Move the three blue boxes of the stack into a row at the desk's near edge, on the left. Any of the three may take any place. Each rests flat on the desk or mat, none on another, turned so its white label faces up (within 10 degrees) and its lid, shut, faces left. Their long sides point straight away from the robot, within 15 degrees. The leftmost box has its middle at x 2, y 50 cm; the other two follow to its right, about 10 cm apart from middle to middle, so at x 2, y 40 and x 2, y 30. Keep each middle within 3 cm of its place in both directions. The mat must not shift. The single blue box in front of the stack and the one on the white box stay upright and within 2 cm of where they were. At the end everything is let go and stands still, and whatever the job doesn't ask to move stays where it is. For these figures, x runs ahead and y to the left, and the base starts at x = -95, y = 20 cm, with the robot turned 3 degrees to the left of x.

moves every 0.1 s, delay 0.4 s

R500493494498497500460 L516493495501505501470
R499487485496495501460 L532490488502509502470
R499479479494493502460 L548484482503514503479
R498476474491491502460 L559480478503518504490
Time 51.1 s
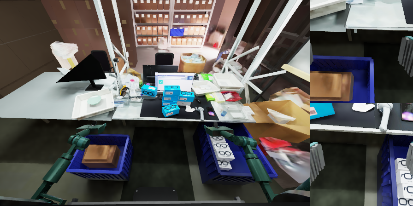C544 R614695378500567574600497503080e621643251 L382689378499565576600500501080e382643249 E500545

R499473474491490502460 L562478476503518504500
R499473474492490502463 L562478476503518504500
R499473474492490502475 L562478477503519504500
R499473474491490502486 L561478478504518504500
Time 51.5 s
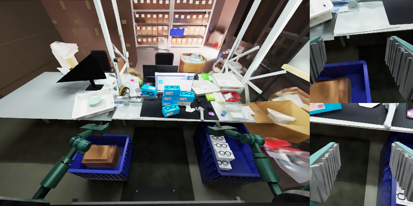C544 R614686370491574567599500514036e630641252 L401680373512560579598506481053e382643245 E500545

R499473474491490502500 L561477478504518504500
R499473474492490502500 L562477478503518504500
R499473474492490502500 L562477478503518504500
R498472474491490502500 L562476479504518504500
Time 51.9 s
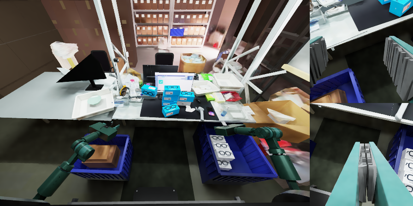C544 R614674360480581555596505528000e645636255 L428670365530556577589513456052e381643243 E500545

R498472475491490502500 L562476479504519504500
R499472475492489502500 L562476479504519504500
R499473474491490502500 L561475479504518504500
R498473474491490502500 L562475480504518504500
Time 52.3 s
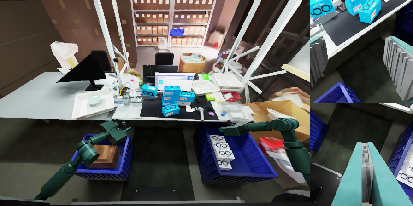C544 R613663348471587540590512541000e656629261 L455660355547555569572522434052e384643249 E500545

R498472475492490502500 L563474480505518504500
R498472475492490502500 L562474479505518504500
R498472475491490502500 L562475479504519504500
R498472475491490502500 L563474480504519504500
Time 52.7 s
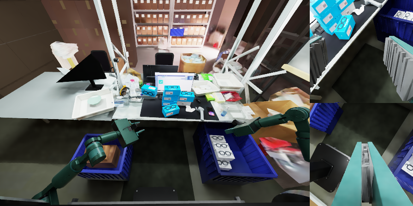C544 R613651338463590523582520553000e664621269 L482649346562554557550530419052e391642261 E500545

R498472475491490502500 L563473480504518504500
R498472474491490502500 L563473479504518504500
R499472474491490503500 L562473479504518503500e535466545
R499472474491490503500 L563473479505519503500e535459546
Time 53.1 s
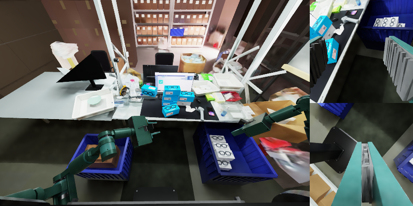C544 R612638327459591506573529562000e669613277 L508638338572555542523538411052e404636277 E500545

R498472475492490502500 L562474481505519504500
R498472475492490502500 L563472479505518504500
R498484485495494501500 L536482488503510502500
R499496496 L510494496e504487511
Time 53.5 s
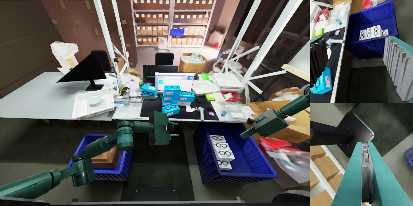C544 R612626317457589488562539568000e672605285 L535628329578557525496544410052e420624293 E500545

Le497494508
R498501499
R498501499
R499501499
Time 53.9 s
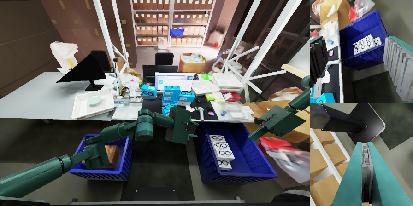C544 R612619311457588478555544570000e674600289 L551621324580559514480548414052e431612302 E500545

hold
hold
hold
hold
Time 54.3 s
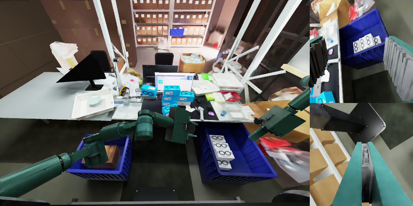C544 R612619310458588478555545570000e674600289 L551621324580559515480548414052e430611304 E500545

B505500501
B510500502
B515500503
B518500502
B519500503
B519500503
B519500503
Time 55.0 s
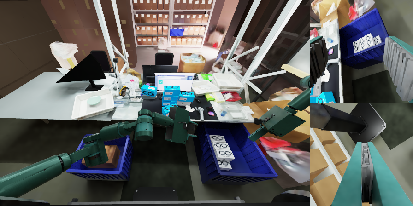C544 R612619310457588478555545570000e674600289 L551621324580559515480548414052e430611304 E500545

B519500503
B520500503
B520500502
B520500503
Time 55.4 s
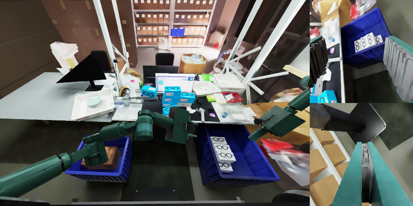C544 R612619310457588478555545570000e674600289 L551621324580559515480548414052e430611303 E500545

B519500503
B519500503
B519500503
B519500503
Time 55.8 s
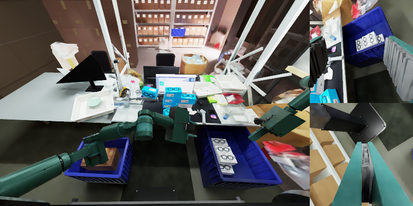C544 R612619310457588478555545570000e674600289 L551621324580559515480548414052e430611303 E500545

B519500503
B519500502
B519500502
B520500503
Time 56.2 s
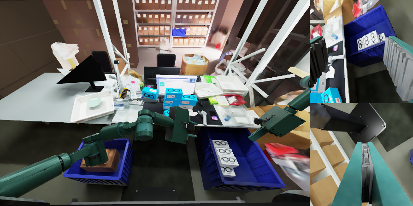C544 R612619310457588478555545570000e674600289 L551621324580559515480548414052e430611303 E500545

B520500503
B520501503
B520501503
B519501503
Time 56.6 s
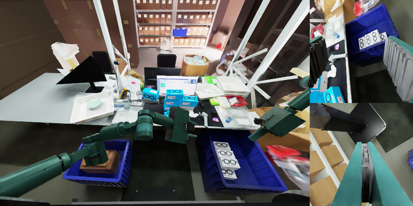C544 R612619310457588478555545570000e674600289 L551621324580559515480548414052e430611303 E500545

B519501503
B519501503
B519501503
B519501503
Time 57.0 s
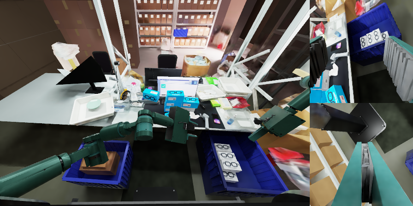C544 R612619310457588478555545570000e674600289 L551621324580559515480548414052e430611303 E500545

B519501503
B519501503
B520501503
B520501502
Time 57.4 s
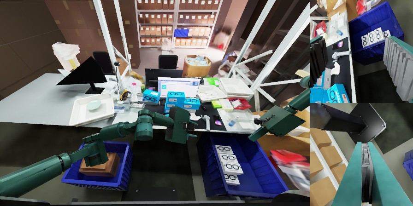C544 R612619310457588478555545570000e674600289 L551621324580559515480548414052e430611303 E500545

B520501502
B520501503
B519501503
B519501503
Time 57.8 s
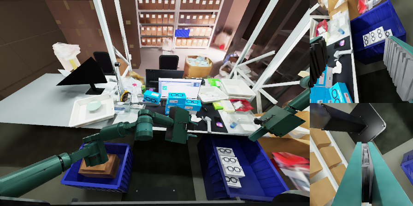C544 R612619310457588478555545570000e674600289 L551621324580559515480548414052e430611303 E500545

B519501503
B519501503
B520501503
B520501503
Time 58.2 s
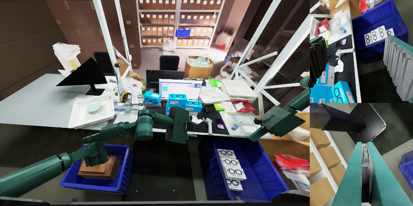C544 R612619310457588478555545570000e674600289 L551621324580559515480548414052e430611303 E500545

B520500503
B519500503
B519501503
B519501503
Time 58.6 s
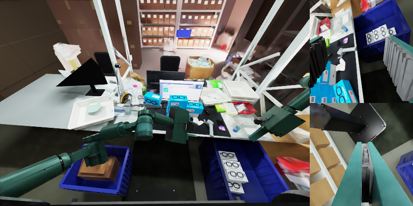C544 R612619310457588478555545570000e674600289 L551621324580559515480548414052e430611303 E500545

B519501502
B519501503
B520501503
B520501503
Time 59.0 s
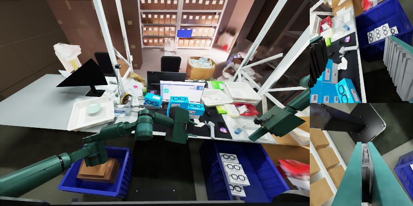C544 R612619310457588478555545570000e674600289 L551621324580559515480548414052e430611303 E500545

B520501503
B520501502
B519501503
B519501503
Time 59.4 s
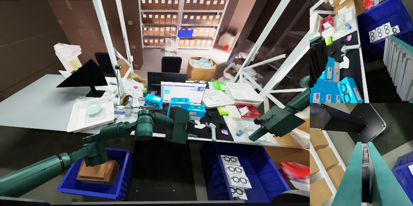C544 R612619310457588478555545570000e674600289 L551621324580559515480548414052e430611303 E500545

B519501503
B519501503
B519501503
B519501503
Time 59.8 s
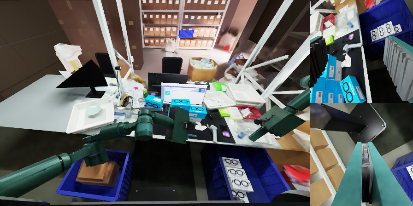C544 R612619310457588478555545570000e674600289 L551621324580559515480548414052e430611303 E500545

B520501503
B520501503
B520501502
B520501503
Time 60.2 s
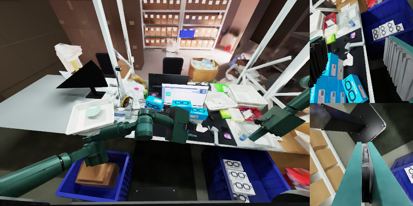C544 R612619310457588478555545570000e674600289 L551621324580559515480548414052e430611303 E500545

B519501503
B519501503
B519501503
B519500503
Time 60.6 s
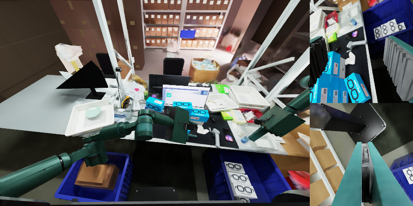C544 R612619310457588478555545570000e674600289 L551621324580559515480548414052e430611303 E500545

B520500502
B520501503
B520501503
B520501503
